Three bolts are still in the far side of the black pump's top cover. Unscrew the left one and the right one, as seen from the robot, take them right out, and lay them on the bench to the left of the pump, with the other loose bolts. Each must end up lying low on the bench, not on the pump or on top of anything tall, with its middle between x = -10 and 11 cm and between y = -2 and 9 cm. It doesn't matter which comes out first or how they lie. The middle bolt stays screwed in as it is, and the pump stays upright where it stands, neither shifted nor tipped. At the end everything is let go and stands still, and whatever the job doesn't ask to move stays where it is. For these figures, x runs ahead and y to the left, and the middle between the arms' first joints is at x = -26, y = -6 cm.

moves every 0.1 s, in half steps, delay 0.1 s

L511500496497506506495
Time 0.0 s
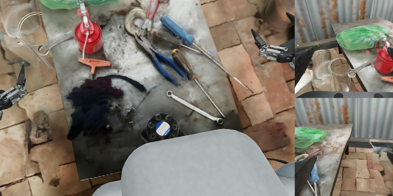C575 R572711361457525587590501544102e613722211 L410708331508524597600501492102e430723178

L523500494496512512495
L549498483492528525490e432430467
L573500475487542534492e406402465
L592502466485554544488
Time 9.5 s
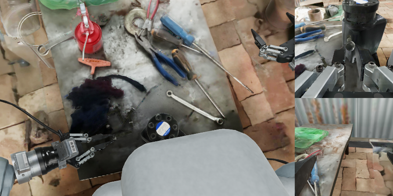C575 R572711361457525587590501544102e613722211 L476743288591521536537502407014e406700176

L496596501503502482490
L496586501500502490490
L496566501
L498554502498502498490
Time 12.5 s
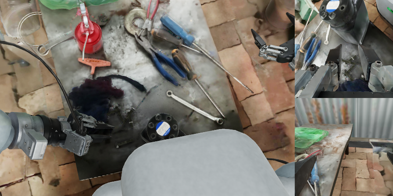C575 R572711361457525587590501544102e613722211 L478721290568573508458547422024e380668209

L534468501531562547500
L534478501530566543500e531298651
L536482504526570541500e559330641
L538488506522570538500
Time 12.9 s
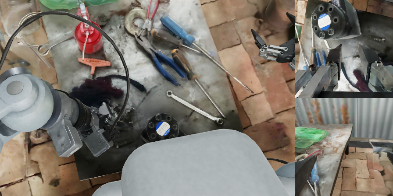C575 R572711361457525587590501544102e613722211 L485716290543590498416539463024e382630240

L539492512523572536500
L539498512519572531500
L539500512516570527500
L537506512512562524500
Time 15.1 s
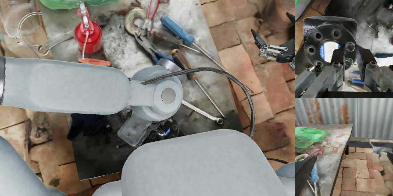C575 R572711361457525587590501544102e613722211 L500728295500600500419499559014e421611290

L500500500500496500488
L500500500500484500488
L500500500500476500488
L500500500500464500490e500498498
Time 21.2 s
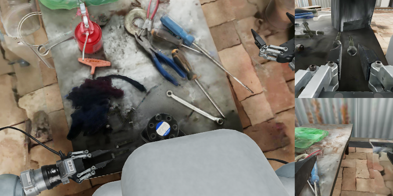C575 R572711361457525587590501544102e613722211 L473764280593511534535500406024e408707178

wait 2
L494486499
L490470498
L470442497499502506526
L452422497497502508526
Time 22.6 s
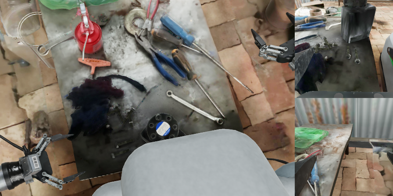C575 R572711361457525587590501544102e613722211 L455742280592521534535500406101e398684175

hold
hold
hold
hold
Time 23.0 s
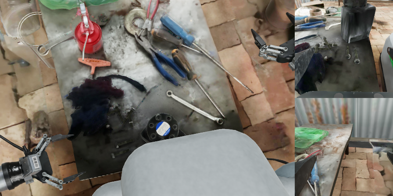C575 R572711361457525587590501544102e613722211 L455742280592522534534500406101e397684175

hold
hold
hold
hold
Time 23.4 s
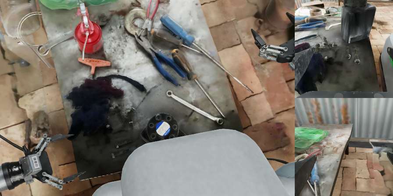C575 R572711361457525587590501544102e613722211 L455742280592522534535500406101e397684175

hold
hold
hold
hold
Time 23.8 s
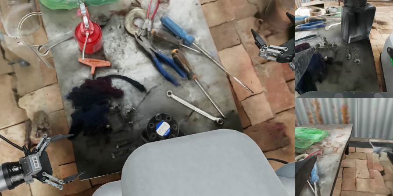C575 R572711361457525587590501544102e613722211 L455742280592522534534500406101e397683175

hold
hold
hold
hold
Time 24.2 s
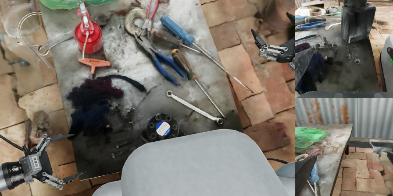C575 R572711361457525587590501544102e613722211 L455742280592522534534500406101e397683175

done
